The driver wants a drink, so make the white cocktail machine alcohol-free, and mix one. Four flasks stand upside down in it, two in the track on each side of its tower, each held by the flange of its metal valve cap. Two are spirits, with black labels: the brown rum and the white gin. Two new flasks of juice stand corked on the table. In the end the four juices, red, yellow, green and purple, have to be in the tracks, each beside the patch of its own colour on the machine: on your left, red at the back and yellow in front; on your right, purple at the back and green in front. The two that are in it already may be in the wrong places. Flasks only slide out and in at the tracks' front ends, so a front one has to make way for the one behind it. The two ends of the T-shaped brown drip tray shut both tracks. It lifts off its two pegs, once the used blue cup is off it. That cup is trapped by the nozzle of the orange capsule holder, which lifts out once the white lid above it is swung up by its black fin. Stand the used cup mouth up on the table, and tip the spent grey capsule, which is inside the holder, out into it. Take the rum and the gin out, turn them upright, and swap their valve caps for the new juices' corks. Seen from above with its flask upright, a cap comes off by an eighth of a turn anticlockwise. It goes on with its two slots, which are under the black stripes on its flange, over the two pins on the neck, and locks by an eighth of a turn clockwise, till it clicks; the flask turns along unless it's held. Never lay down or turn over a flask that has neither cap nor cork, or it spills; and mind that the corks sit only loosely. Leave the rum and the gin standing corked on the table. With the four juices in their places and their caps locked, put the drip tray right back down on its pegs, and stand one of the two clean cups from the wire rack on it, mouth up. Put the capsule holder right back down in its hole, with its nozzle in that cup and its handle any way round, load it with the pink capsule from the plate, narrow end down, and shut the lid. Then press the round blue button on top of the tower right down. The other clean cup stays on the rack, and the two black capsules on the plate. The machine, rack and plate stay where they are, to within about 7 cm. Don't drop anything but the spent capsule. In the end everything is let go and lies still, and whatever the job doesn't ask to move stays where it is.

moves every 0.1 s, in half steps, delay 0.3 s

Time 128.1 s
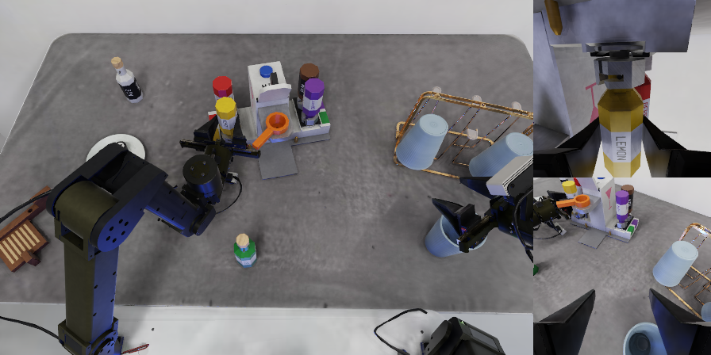C562 R575628309456562565583501556058 L480654369519499598402500519040

L499494517
L498494515
L498494510
L498494507
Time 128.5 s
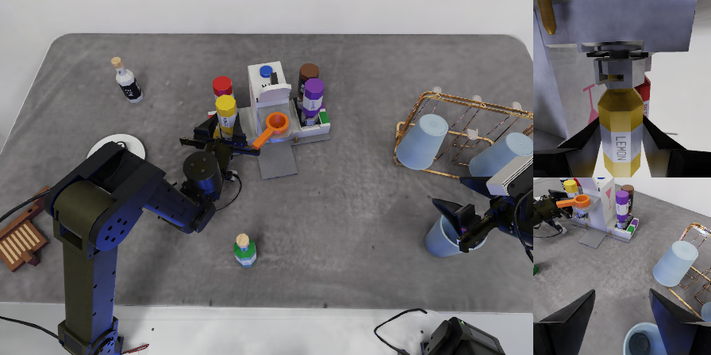C562 R575628309456562565583501556058 L479654371519500598402499519040

L498494504
L500494503
L500494503
L498494504
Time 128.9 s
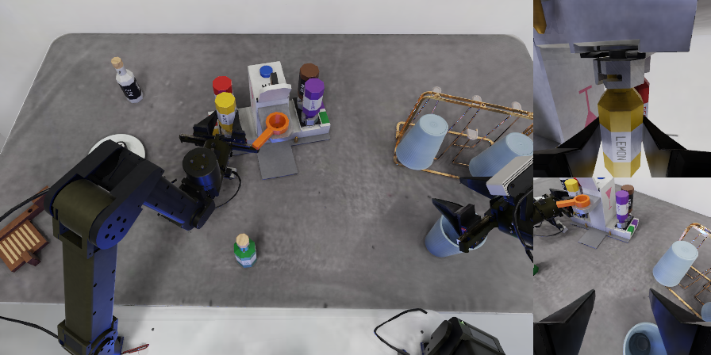C562 R575628309456562565583501556058 L479654372519500598402499519040

L500494503
L499494501
L500496500
L500496500
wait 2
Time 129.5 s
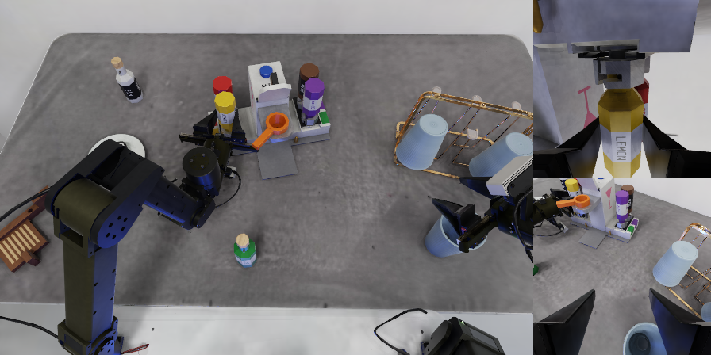C562 R575628309456562565583501556058 L479654372519500598402499519040

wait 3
R490506515513488488500 L500498500500500500515
R479512530528474477500 L500498500500500500515
R473516553547460459500 L500500500500500500513
R468520565560452447500 L500510500
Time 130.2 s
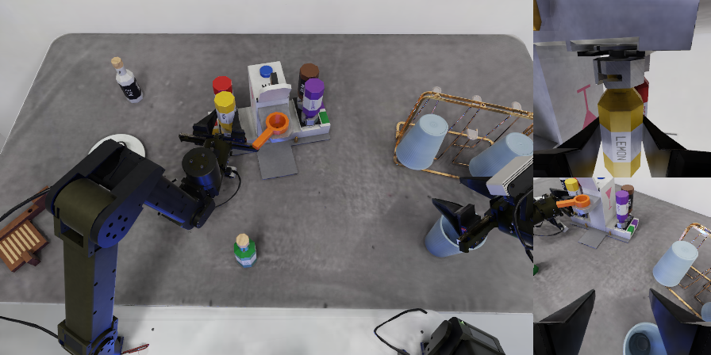C562 R574628309455562565582499557058 L479653372519499598402500519040

R466518572567450440500 L495510474
R466516575572450439500 L489510447
R465518577573454438500 L487502433498500504500
R463516575575456436500 L485496434501500507500
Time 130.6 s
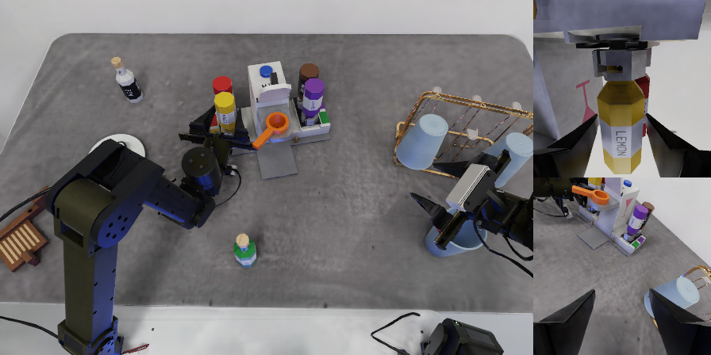C562 R567633318451554568559463572058 L479653372519498598402500519054

R463514575576460435500 L475488444501506537500
R463514575577464436500 L464482452502510567500
R463514572579468435500 L459478453502516588500
R463512572580470434500 L458486452500520600500
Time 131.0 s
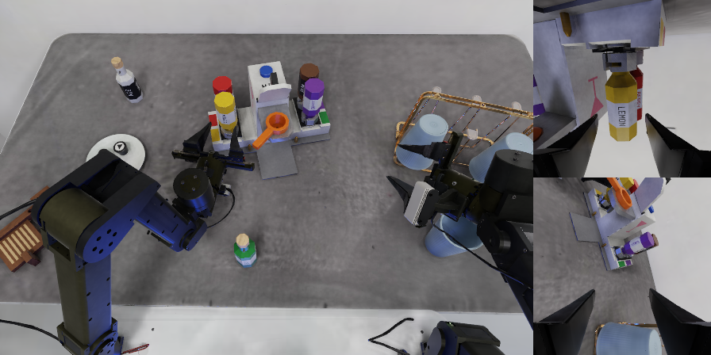C562 R560637329446544572520424561058 L477653361520500598402498520054

R462512574582472432500 L459488450503526606500
R462512571582476432500 L459492450504528608500
R462510571582480432500 L458494449506532606500
R462510571583482434500 L458496449506536606500
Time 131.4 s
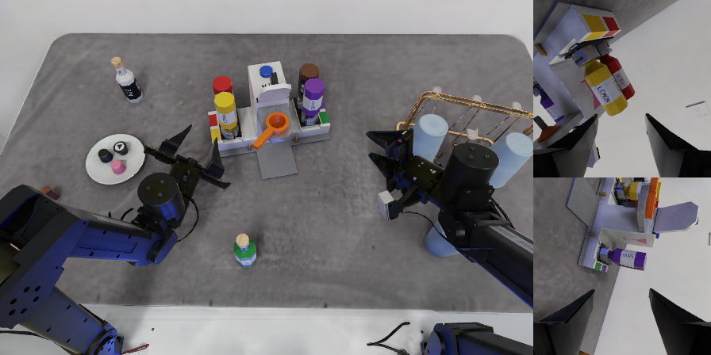C562 R550643344442529576469406513058 L467645351526508596420447527054

R463512569583488434500 L460498448507538605500
R462514568585490432500 L460498445509542604500
R467512561576494438500 L460494445512546601500
R473512553567498446500 L460492445513548600500
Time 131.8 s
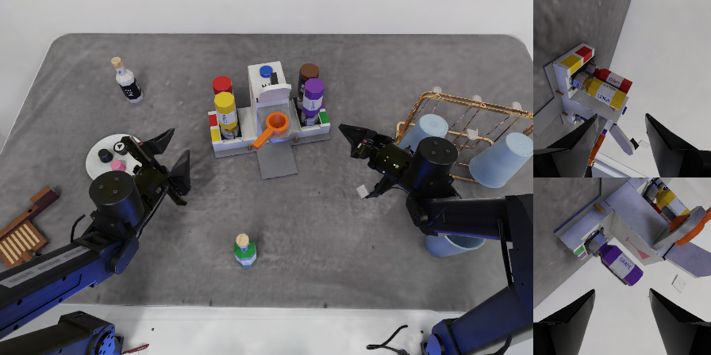C562 R542648357439516578436433463058 L457640342535521591473409531054

R480510537550502459500 L460492445516552597500
R486508526535504470500 L460488445518556595500
R497504514520504484500 L461486443519560591500
R503504506507504493500 L463484442521562590500
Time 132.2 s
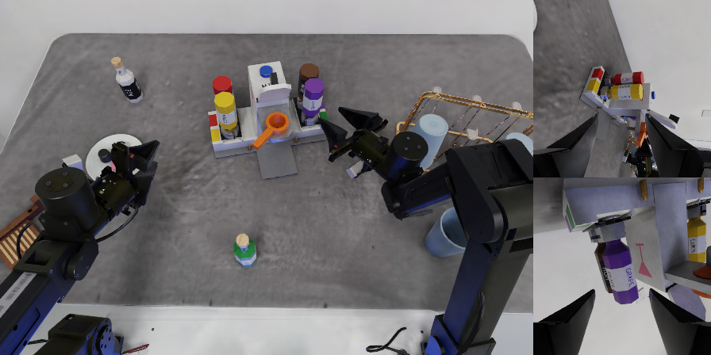C562 R535651367437504578424477439058 L449636334539534585530408523054

R503504503 L463484442522566586500
R506504503 L463482442524568584500
R504506502 L469484446523566574500
R503506503 L475486450522564564500
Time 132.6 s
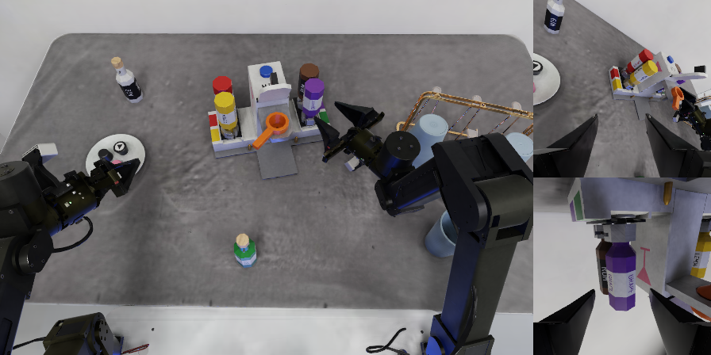C562 R533652370437499578422496437058 L439631324543550575582444490054

R503504503 L485490460517550547500
R501504501 L493492469513540534500
L502494482508524517500
L507496490504512504500
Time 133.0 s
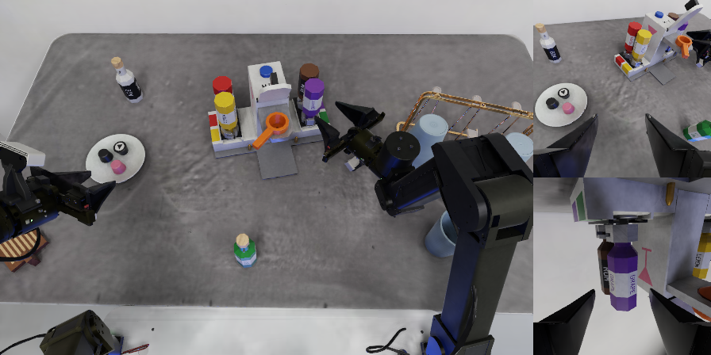C562 R533652370438500579421496438058 L431628315544560566588487454054

L507496496
L507494496
L507494496
L509496497
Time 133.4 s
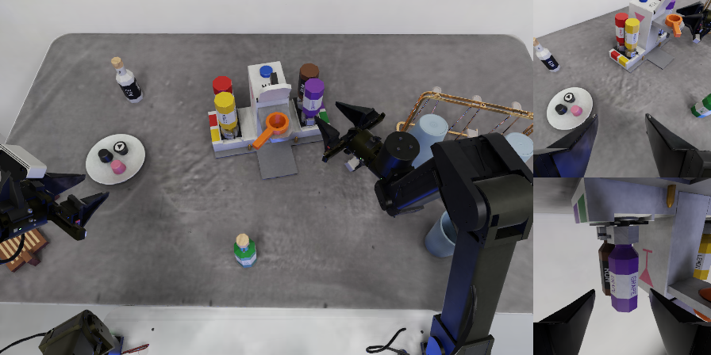C562 R534653370439500579421496439058 L430627313545563563582499443054

L504496499
L504498499
hold
hold
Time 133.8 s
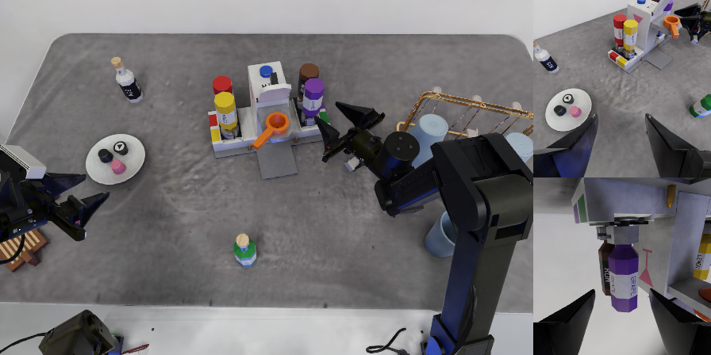C562 R534653370439500579421496439058 L431627313546562563582499442054

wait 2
R487500515
R475502529
R470504536
R473508536
R476506533
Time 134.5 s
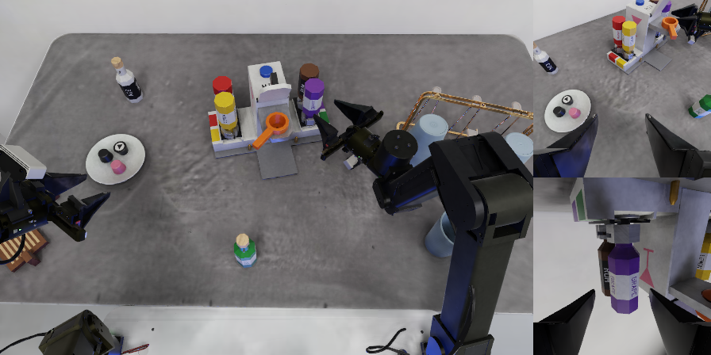C562 R532652372438499579421497438058 L431627312546562563581499442054

R479506528
R490506515
R497506506
R501506501499498499460
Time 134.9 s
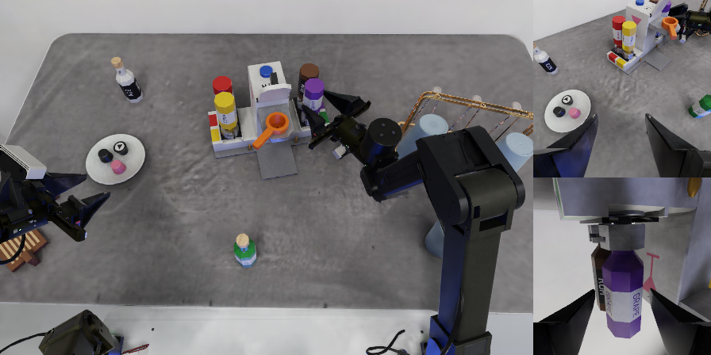C562 R526652379438499579421497438058 L431627312546562563581499442054

R501504501500498500460
R501504501499500501460
R500504500497500500460
R500504500499500499460
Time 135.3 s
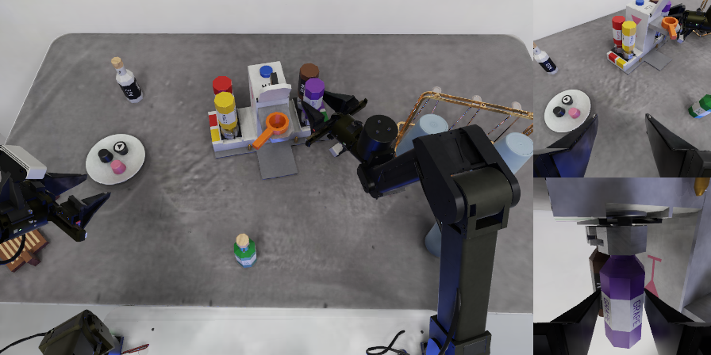C562 R525652380438499579421497438043 L431627312546562563581499442054

R500504500499500499460
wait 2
R504504477
R507504455
R512502442
R511502441
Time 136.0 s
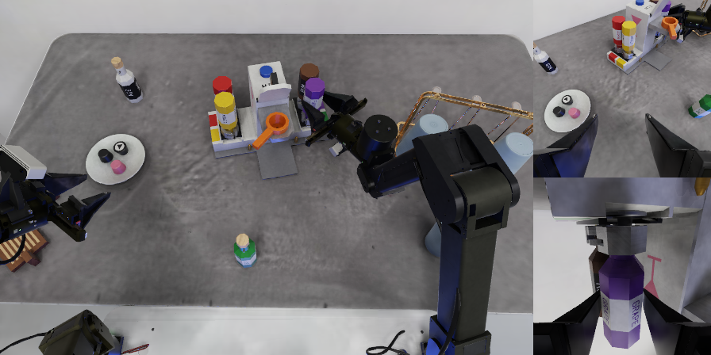C562 R525652379438499579421497438041 L431627312546562563581499442054

R507488439495498507490
R502472441490498512490
R489448429476494539490
R479432419464492564490
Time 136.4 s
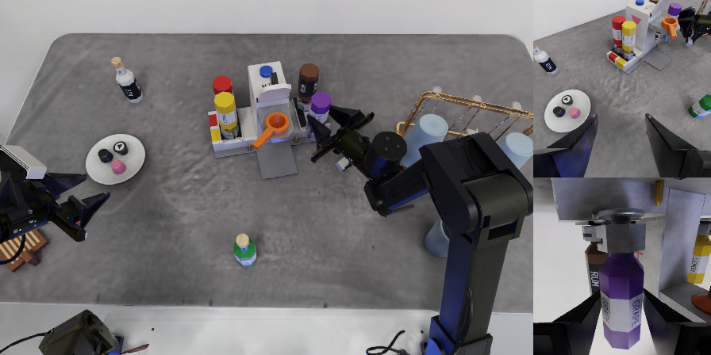C562 R528653369438501579421496438041 L431627312546562563581499442054

R464436414448490579490
R455432416442490584490
R438426430437492585490
R426428443432492585490
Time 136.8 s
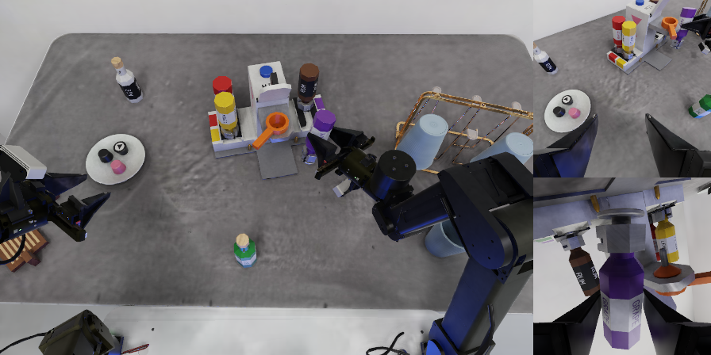C562 R526649353435505576428463441041 L431627312546562563581499442054

R408430465429492582490
R396434482428492581490
R387440499428492578490
R385446508428492575490
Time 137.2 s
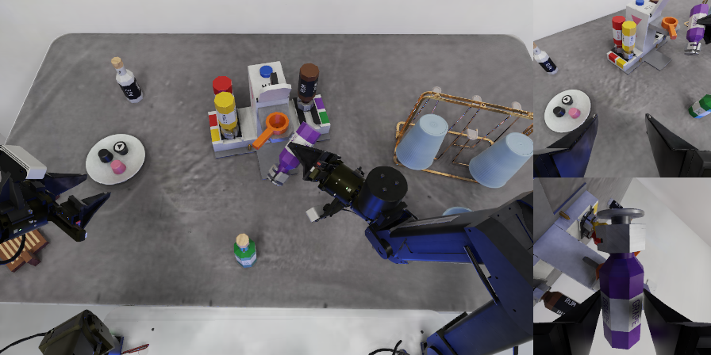C562 R512639340429503570462414466041 L431627312546562563581499442054

R385464520425494575490
R382476525425492575490
R389502527422492575490
R396518526419490575490
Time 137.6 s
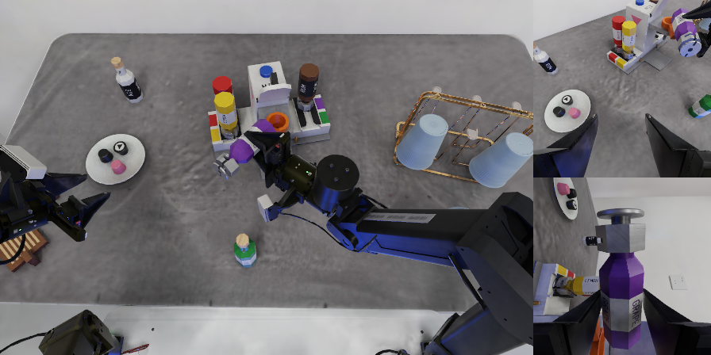C562 R490633340424504565505401511041 L431627312546562563581499442054

R414544519418490573490
R426558514419490575490
R445564505427492568490
R456560500437492561490
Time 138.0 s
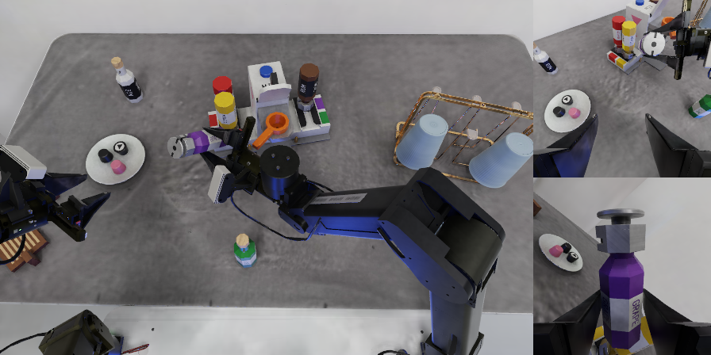C562 R468641345420506560539429559041 L431627312546562563581499442054

R469538499453492552490
R477524496466494543490
R485506498483496532490
R490498498495498521490
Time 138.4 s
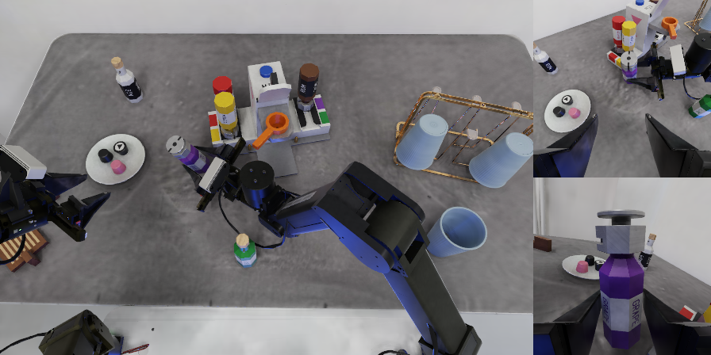C562 R460660346417507556553475581041 L431627312546562563581499442054

R493494498504498516490
R493500498505498512490
R494498497504498507490
R497498497
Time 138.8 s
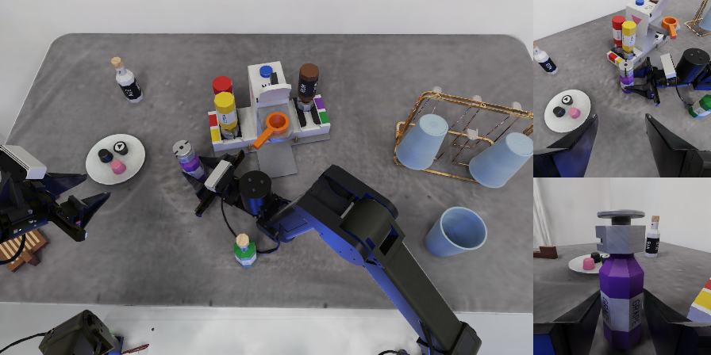C562 R457670346416505554554499584041 L431627312546562563581499442054

R497498497
R497498497
R499498496
R499498496
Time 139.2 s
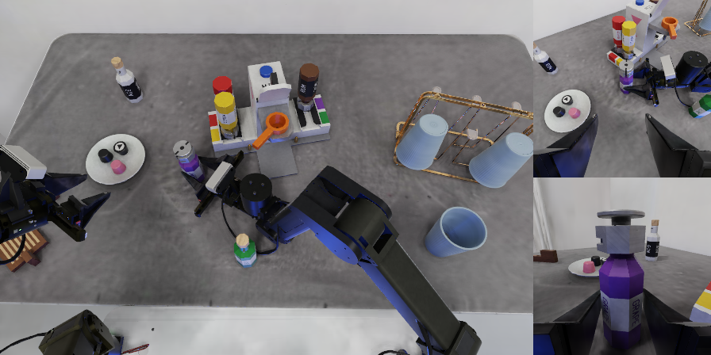C562 R457670347416501554554500584041 L431627312546562563581499442054

R497498497
R497498497
hold
hold
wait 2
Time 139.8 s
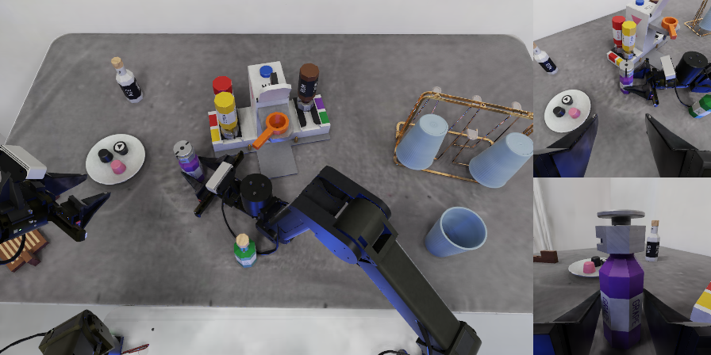C562 R457670346416500554554500584041 L431627312546562563581499442054

R499500496500498500519
R497504494500498500519
R499504496499498501517
hold
R526486492497504497500
R549476482493504490500
R562466481492506491500
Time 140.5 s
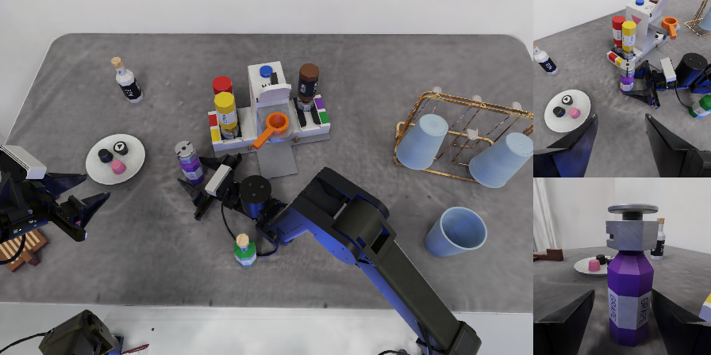C562 R456671345414501551551500586060 L431627312546562563581499442054

R567468484489506491500
R591482501474516505500
R611486517463526518500
R632486530454534532500
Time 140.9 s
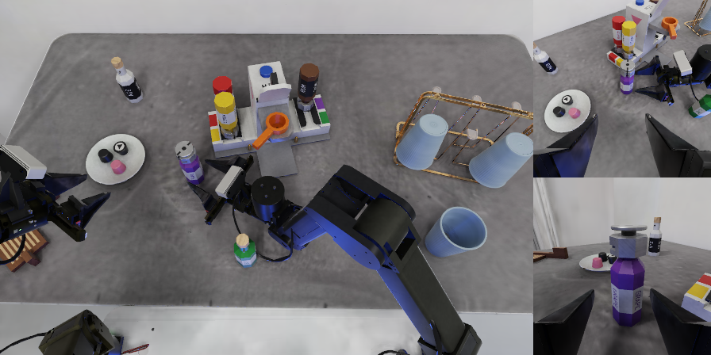C562 R464667340415508552552502585060 L431627312546562563581499442054

R640478536450538541500
R642474538449540548500
R642474538447542552500
R639474541447542560496
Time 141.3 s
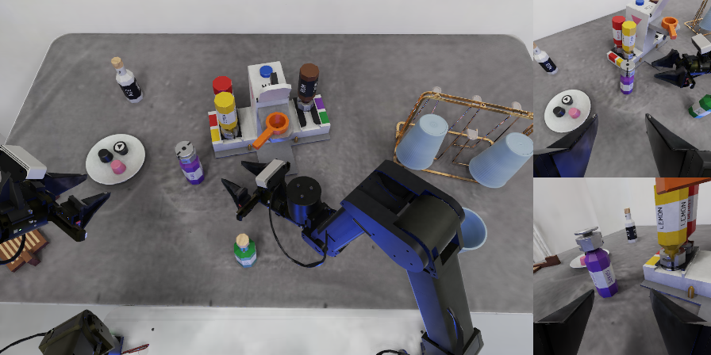C562 R486666341422514561562529573060 L431627312546562563581499442054

R637472545445544567500
R621472551443542577500
R606474555443540583500
R577480557443532588500
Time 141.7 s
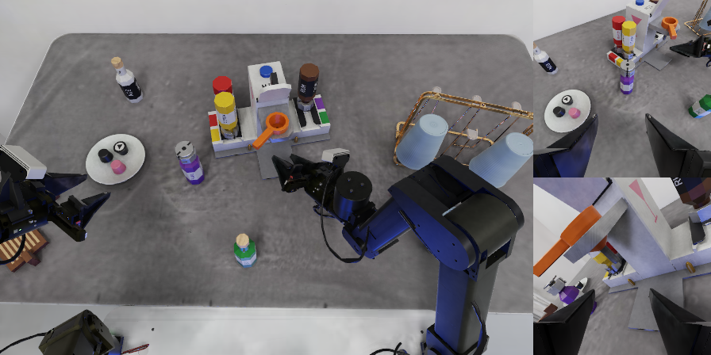C562 R513663347436514575560570538058 L431627312546562563581499442054

R557478562446528591500
R530480562447522593494
R516484564447516596494
R503488560448508597500
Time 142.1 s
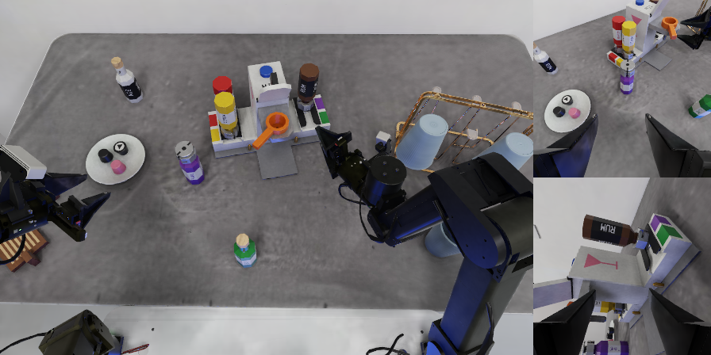C562 R529659357448513584525597500057 L431627312546562563581499442054

R498490557448500597500
R498492551447492596500
R501492545447486596500
R507494537446480589500
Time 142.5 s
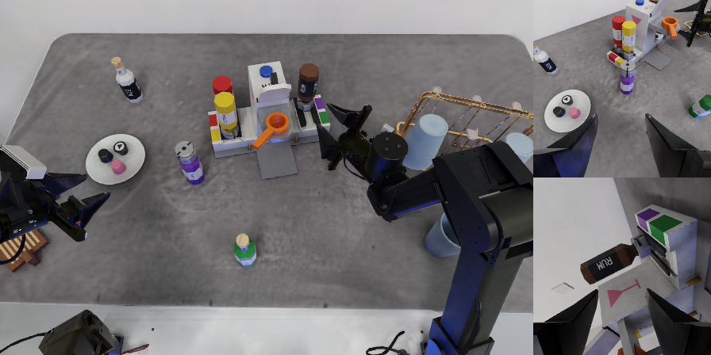C562 R531655370448510585459584465051 L431627312546562563581499442054

R509492530446476583500
R509490522458478564500
R508494514467484547500
R505494509482492525500
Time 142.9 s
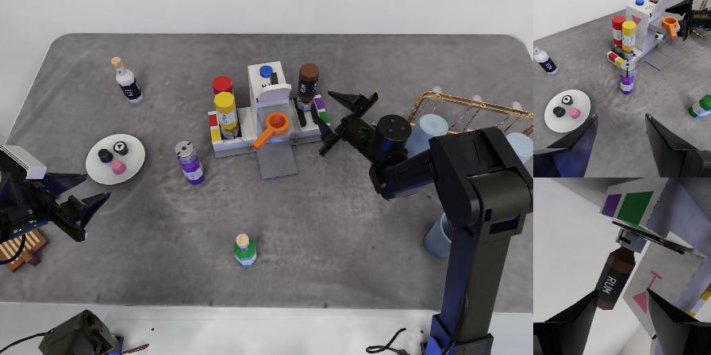C562 R531654378435504576429533438051 L431627312546562563581499442054

R505494506493498510500
R507494505
R507496505
R507496505
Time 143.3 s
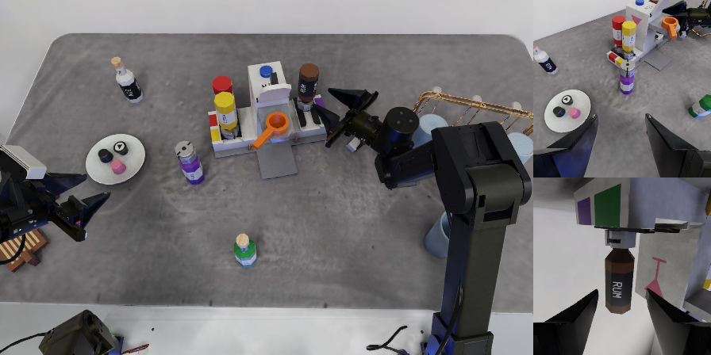C562 R532654381428500569431503428051 L431627312546562563581499442054

R507496505
R506498503
R504496502
R504498502
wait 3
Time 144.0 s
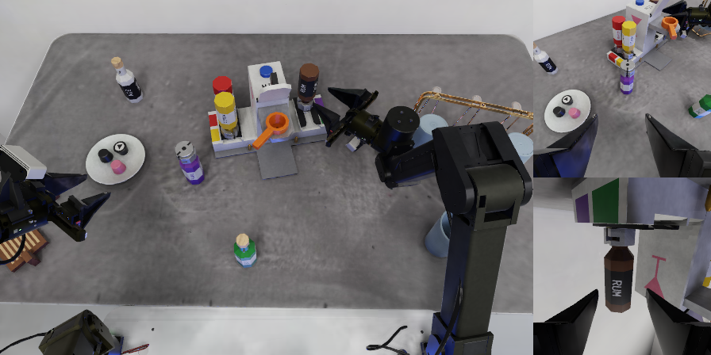C562 R532653381427500569431502427051 L431627312546562563581499442054

hold
R487500515 L525492501497510503500
R475498529 L554486502496520504500
R466500534 L583478505493532507500
R464506528 L603474505491538508500
R469506526 L612470506491540511500
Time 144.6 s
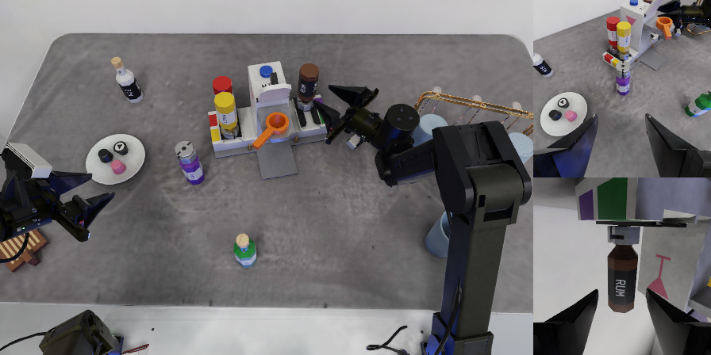C562 R531652383428499569431502428051 L435626312549563560578499437054

R475506523 L611470508492540512500
R485504514 L611470508494540514500
R494506505 L613472507494540514500
R499504501499500501460 L612472506494540514500
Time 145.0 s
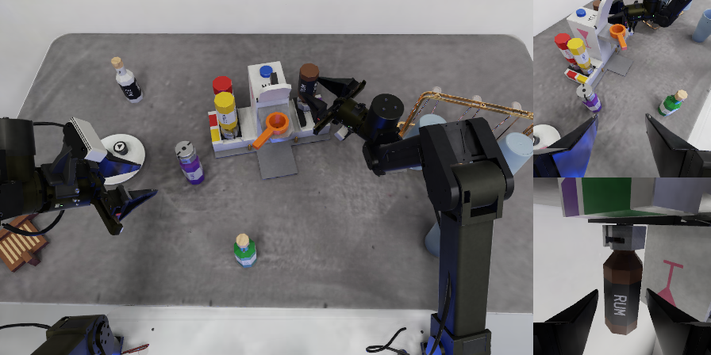C562 R525652388428500569431502428051 L456620312561568540556499417054

R499504501499500501460 L609474505495540515500
R499504501500500500460 L593480503498536513500
R499504501500500500460 L579484500498532513500
R504504477500500500460 L555490501500524511500
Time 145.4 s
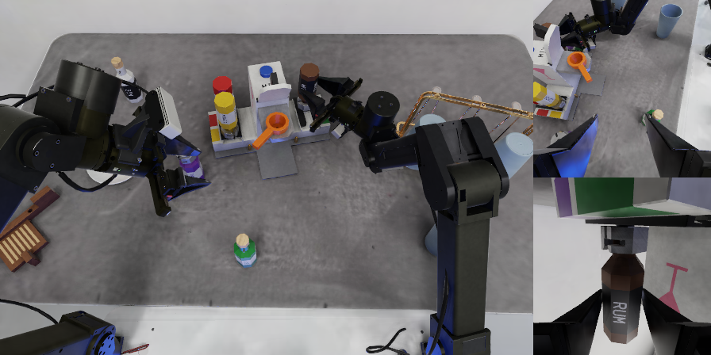C562 R524653390428500569431502428042 L480614313564574519529499404054

R507504455 L540494501500518508500
R509504442 L515500502500508506500
R509504442 L504504502
R508504441 L498504504
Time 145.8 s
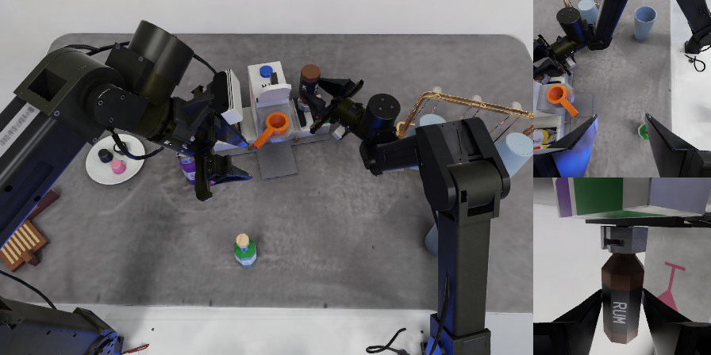C562 R525652387429499570430502429042 L495610313562578505509499400054

R509506439 L498502504
R509504439 L498502504
R509502439 L498504504
R505486441503498494490 L500504503
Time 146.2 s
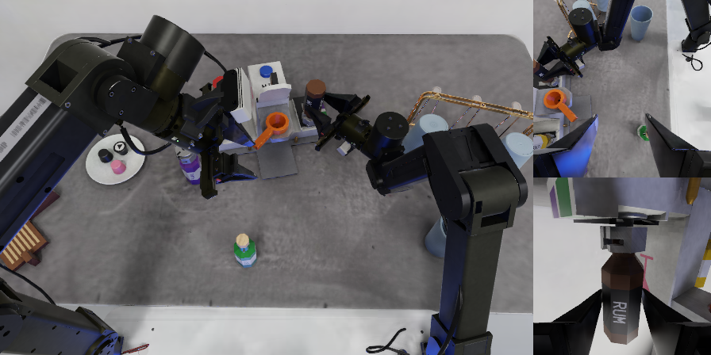C562 R527652376429499570430502429042 L496610313561579503507499400054

R499472441507496490490
R483454429535492470490
R469440417561488454490
R458438408577486442490
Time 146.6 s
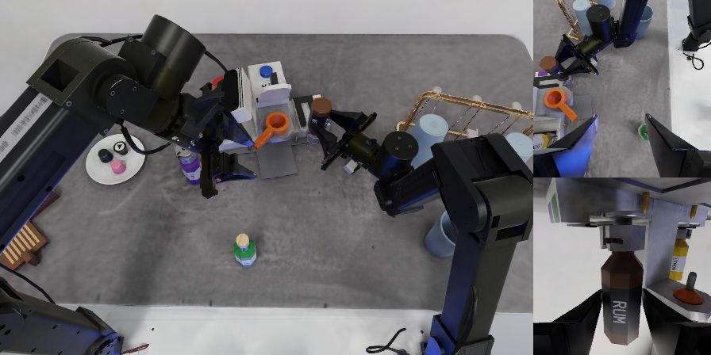C562 R529653366429501570430501429042 L496610314561579504507499400054

R457440406585488435490
R455444411590490433490
R458450416592492434490
R458458425593494436490
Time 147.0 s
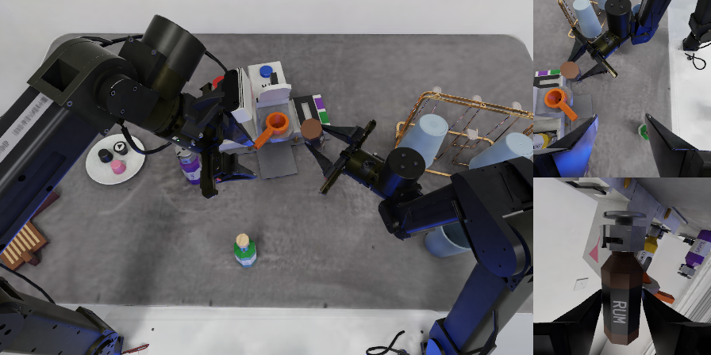C562 R523646348423502564443543430042 L496610314561579504507499400054

R459460432594496437490
R461464441594498437490
R464466446594502437490
R468472456594504437490
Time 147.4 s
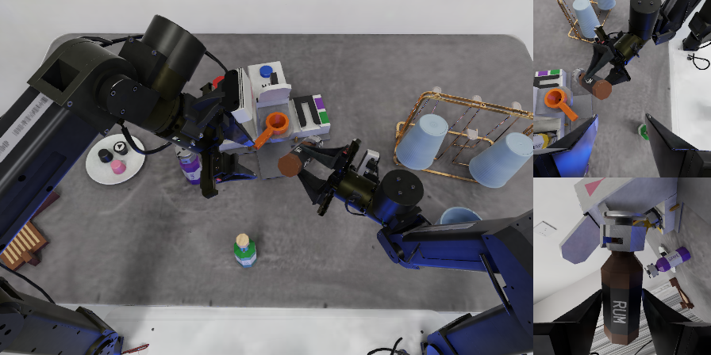C562 R514640331419502559475590463041 L496610314561579504507499400054

R470474465594504437490
R477476475594506437490
R480478478594506440490
R485480484593508438490
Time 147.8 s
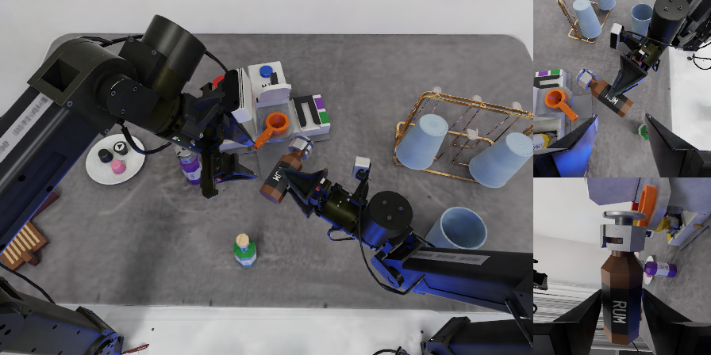C562 R507638322419503558510599509041 L496610314561579504507499400054

R489476488593508438490
R493474493589508440490
R495476494584508441490
R496478498567506454490
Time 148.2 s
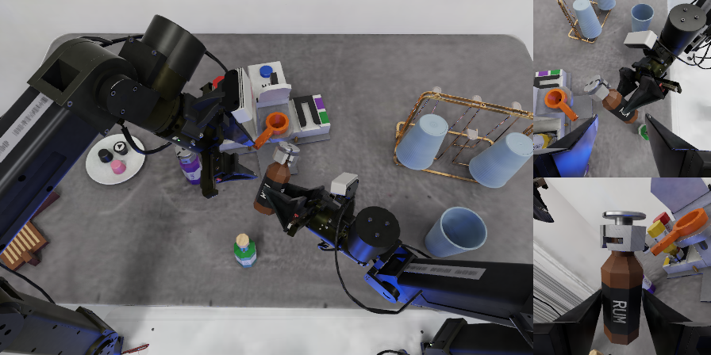C562 R503638317421505562550562560041 L496610314561579504507499400054

R497478500552506468490
R500474500532504487490
R500470500518500499490
R500470500511500506490
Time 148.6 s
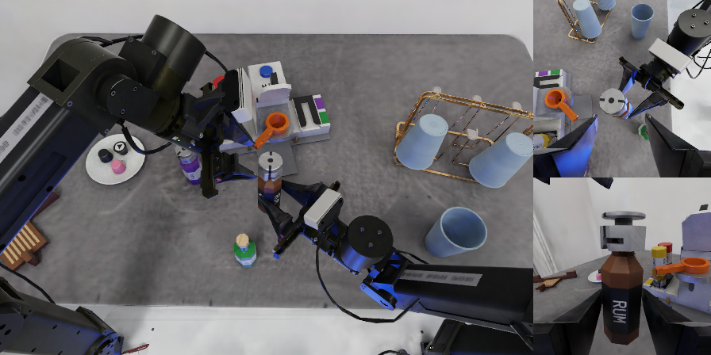C562 R502639316424505565565511575041 L496610314561579504507499400054

R500472500508500506490
R500470500510500507490
R500472500508500506490
R500478500505500506490
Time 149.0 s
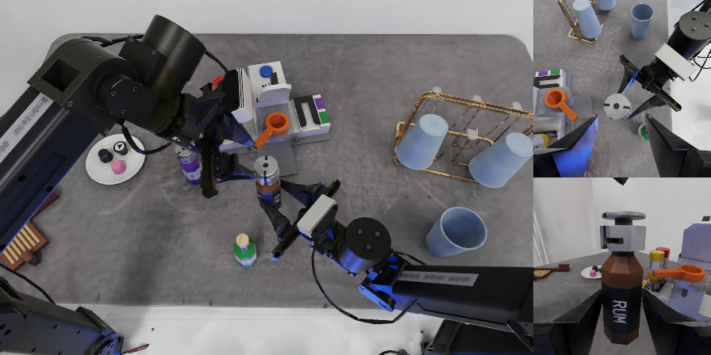C562 R502639316425505566566501575041 L496610314561579504507499400054

R500488500
R500492500
R500496500
hold
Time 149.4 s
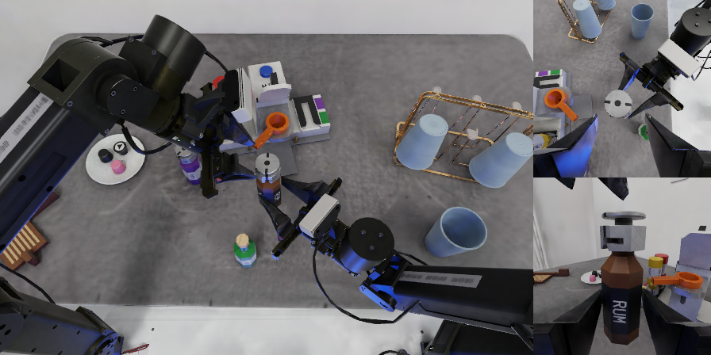C562 R502636316425501567567501575041 L496610314561579504507499400054

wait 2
L507514507497514497500
L515528513493528493500
L524534505493526493500
L528530495497518494500
